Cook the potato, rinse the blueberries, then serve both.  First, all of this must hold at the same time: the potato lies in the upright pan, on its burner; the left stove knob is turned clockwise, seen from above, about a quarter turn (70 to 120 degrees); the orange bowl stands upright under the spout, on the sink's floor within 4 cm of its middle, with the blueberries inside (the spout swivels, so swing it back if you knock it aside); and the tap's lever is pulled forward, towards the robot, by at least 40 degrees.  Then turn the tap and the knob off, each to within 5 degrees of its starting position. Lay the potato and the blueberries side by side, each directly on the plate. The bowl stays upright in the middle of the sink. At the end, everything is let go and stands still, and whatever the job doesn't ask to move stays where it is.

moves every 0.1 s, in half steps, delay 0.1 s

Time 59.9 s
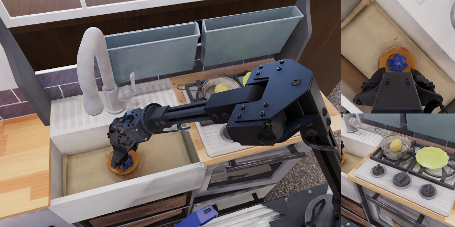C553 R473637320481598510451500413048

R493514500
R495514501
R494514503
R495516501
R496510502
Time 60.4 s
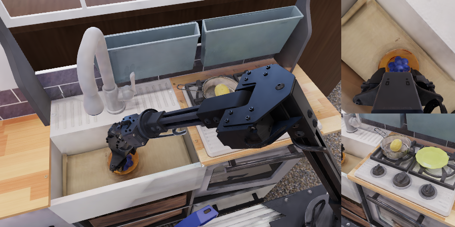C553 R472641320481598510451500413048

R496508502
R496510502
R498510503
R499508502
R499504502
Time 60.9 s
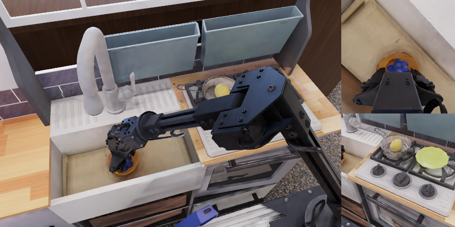C553 R472643321481598511451500413048

hold
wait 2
R500502500500502500468
R500502500500502500468
R500500500500500500479
R500500500500500500479
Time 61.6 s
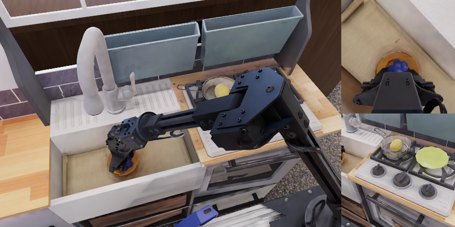C553 R472643321481598511450500413038

R500500500500500500479
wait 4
R501474498
R504448498
R517414507502506501490
R528388516501512503490
R540382523501516503490
R548386528501520503490
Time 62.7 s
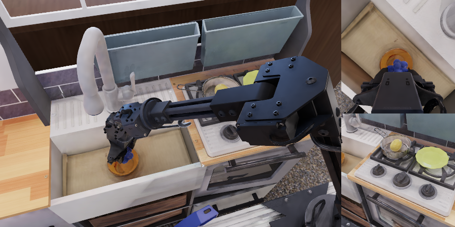C553 R474629321481598512448500415038

R552386531501524503490
R551386528501522503490
R548398526502520501490
R548408526502518501490
R546422527502516504490
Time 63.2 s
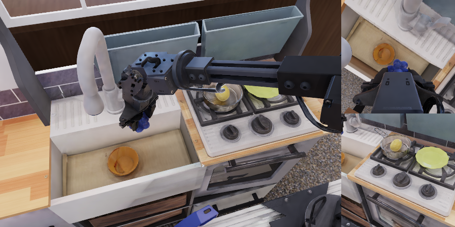C553 R486605327484598514434500425038

R548432526502516504490
R554444530501518503490
R560452533501518503490
R566466534502518501490
R568476534501518503490
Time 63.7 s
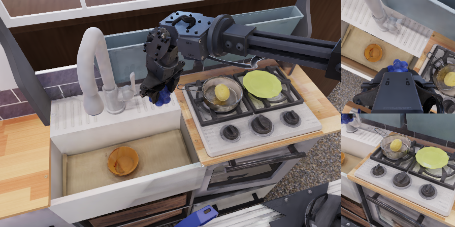C553 R497592334485597517424500435038

R572492531498516499490
R571500533498514499490
R569506532499514502490
R568510531501514503490
R568510531501516503490
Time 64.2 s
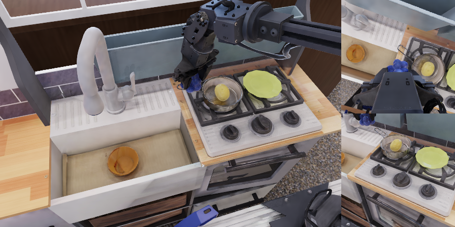C553 R514592343489598519417502444038

R567510528498516503490
R566510530498514503490
R568510531499514502490
R568512531501514503490
R566514530499514502490
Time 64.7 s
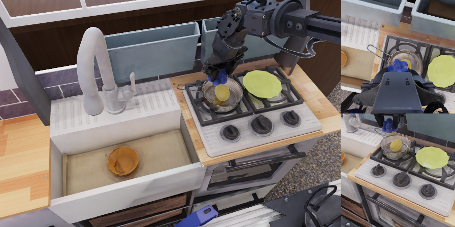C553 R529596351491598520412502453038

R564516529498516503490
R564514529500514504490
R566518530499514502490
R564518529497514501490
R541512517497510501490
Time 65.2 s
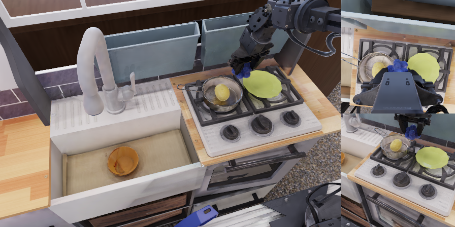C553 R545599358493597522407502463038

R535510516499508502490
R533506519501508503490
R535506519500508504490
R523504512500506504490
R517502510501506503490
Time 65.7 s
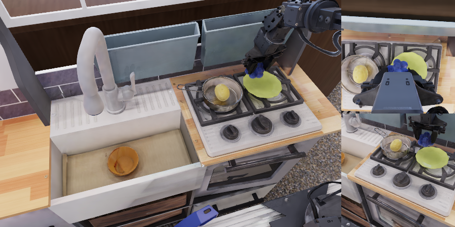C553 R553602362494598521405501468038

R517502510
R519502511501504503490
R518502508501506503490
R512500507
R510498506
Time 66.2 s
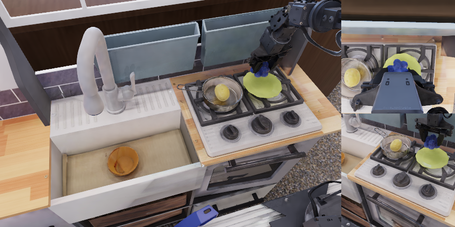C553 R557603364495598521404501471038

R512500507501504503490
R512500507
R509500505
R502498504
hold
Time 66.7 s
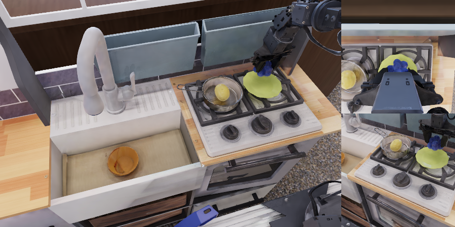C553 R559604365495598521404501473038

hold
R502496501
R502496501
hold
hold
hold
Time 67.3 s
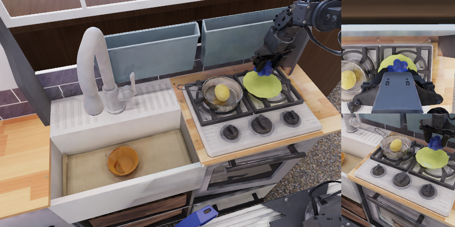C553 R559604365494598521404500473038

hold
R499510497
R499518497
R499522495
R500524493
R500524493
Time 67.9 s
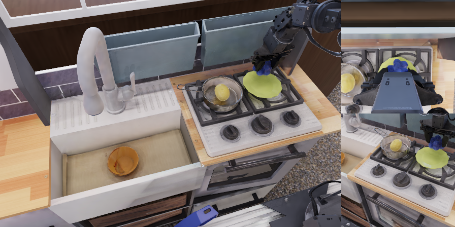C553 R559605366494597524404501473038

R500522493
R500518493
R499516495
R499516495
R499514495
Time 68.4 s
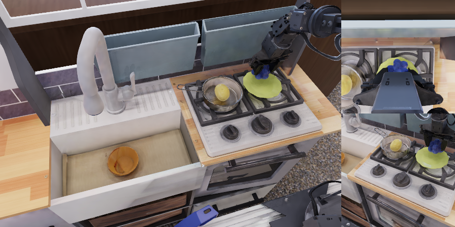C553 R559608366494597524404501473038

R499512495
R499508495
R500508493
R500508493498500499514
R499508495498500499508
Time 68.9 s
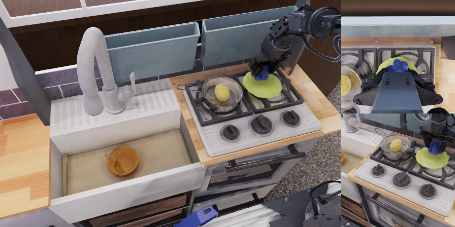C553 R559609366494597523404500473038

R499504497498500499506
hold
hold
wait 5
R498476496
R496454491
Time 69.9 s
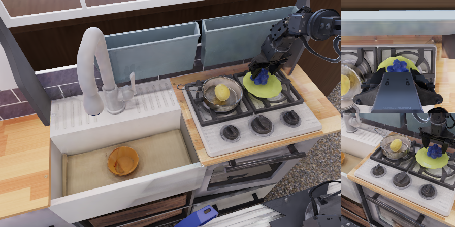C553 R559609366494597523404500473046

R480444486496502500500
R465440481492504498500
R448458478490502497500
R440478476489502496500
R443496475489502496500
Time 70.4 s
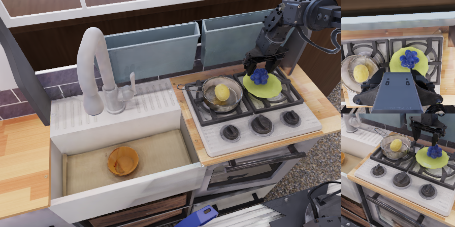C553 R552602360496599511403498478046

R451502480493500496500
R464504483495500497500
R473502486495500497500
R478504490
R480506491497500498500
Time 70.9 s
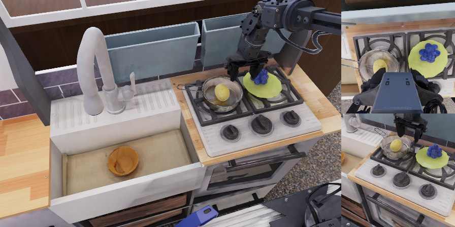C553 R542602355497600506402498479046

R483504493497500498500
R488504493
R490502494497500498500
R487502495
R485504494497502498500
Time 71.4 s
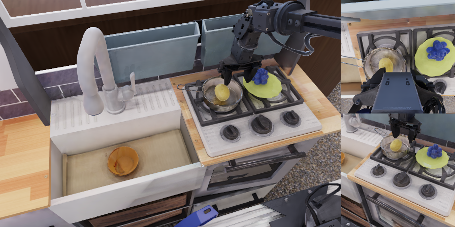C553 R539604353498600502402499480046

R489500496
R494498499
R496496502
hold
hold
R499496502
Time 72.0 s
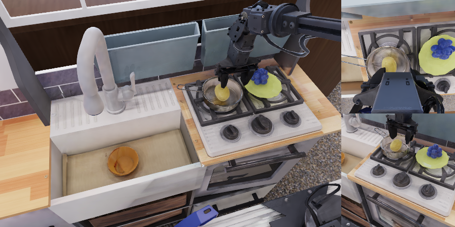C553 R538605352499600501402499481046

hold
hold
R484506495
R468512491
R474510494
R489520496
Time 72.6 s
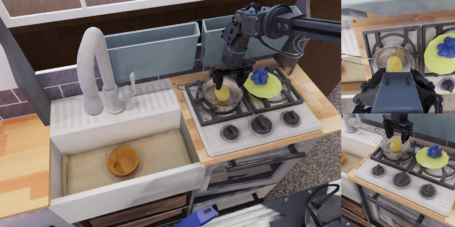C553 R534605351499600500402499481046

R496526500
R498530499
R501522498
R502518497
R502518497
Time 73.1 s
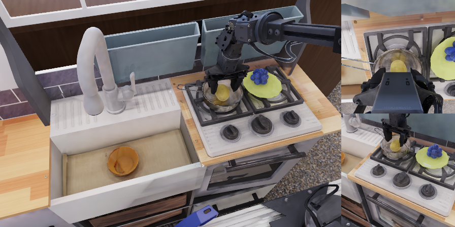C553 R533609352499600501402499481046

R502520497
R502520497
R502518497
R502516497
R502514497
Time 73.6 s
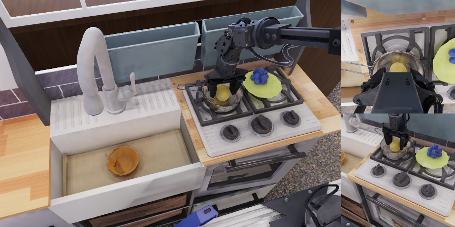C553 R533613352499600501402499481046

R502510497
R502506497
R501504498
R501504498500502500470
R501504498500502500470
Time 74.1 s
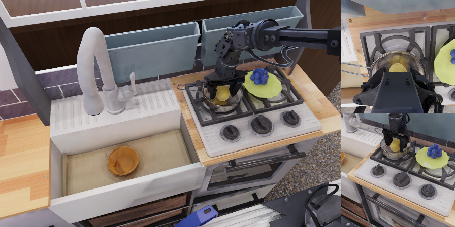C553 R533614351499600501402499481040

R501504498498500499482
R499502497498500499486
R499502497500500500486
R501502498500500500486
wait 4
R500476500
R499452502
R513436505
R525426513505498503490
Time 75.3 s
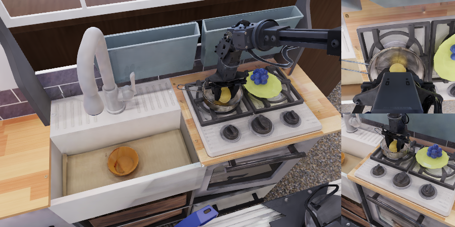C553 R533612350501600497402500481030

R543434514507496504490
R561452515505496503490
R566474514
R569492513503500502490
R564500510
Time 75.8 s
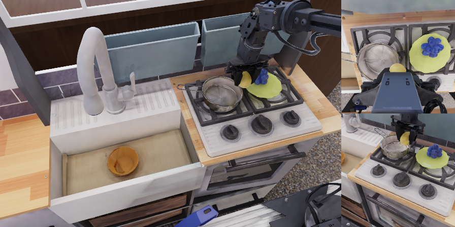C553 R545603352500600499403499477030

R556502508502500501490
R543498509
R534496509504498500490
R530496508
R526496506
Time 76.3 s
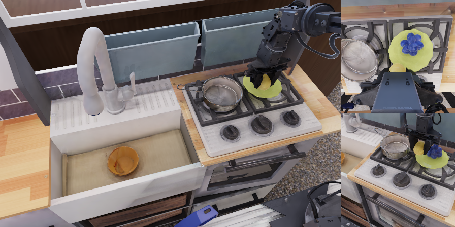C553 R556606353500600498403499476030

R522496506
R518496506
R515494506
R518496506
R520496505
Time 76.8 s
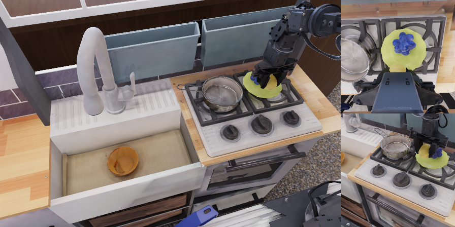C553 R559607353500600498403499476030

R518496506
R511494504
R504492505
R504492505
R504492505
R502494504
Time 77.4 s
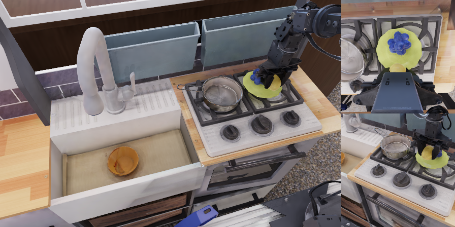C553 R562607353499600499403499476030

R501494503
hold
R501508503502498501490
R501516503
R501518503
R500518500
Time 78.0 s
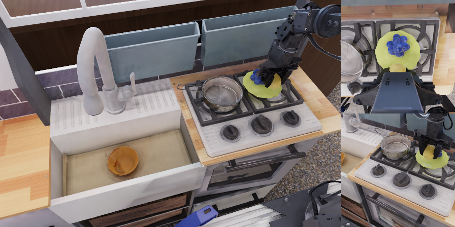C553 R562607355499600502403500475030

R498516499
R499518497
R498520499
R498518496
R498512496
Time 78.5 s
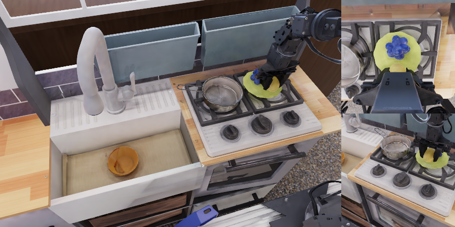C553 R562610355499600502403500475030

R499510497
R499508497
R498508496
R498506499497500501514
R498506499497500501513
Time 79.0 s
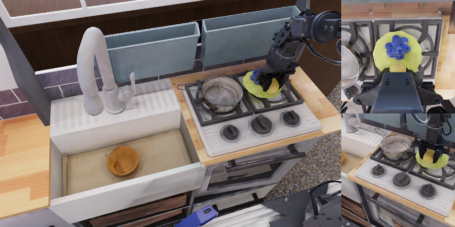C553 R562611355499600502403500475031

R499504497497500501510
hold
hold
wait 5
R499480502
R500458500
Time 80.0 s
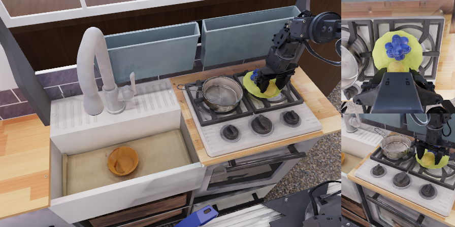C553 R562611354499600500403500475042

R501436494503500499514
R503418490504500500514
R506422478506500501508
R510436467507500500500
R511450458
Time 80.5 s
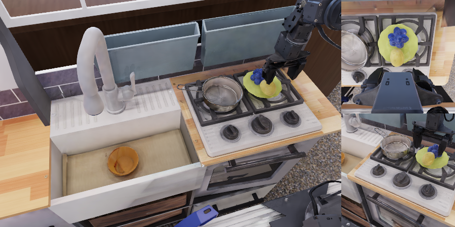C553 R563599351500600499403499474055

R512458452
R510472464
R506480478
R505488484
R506488482
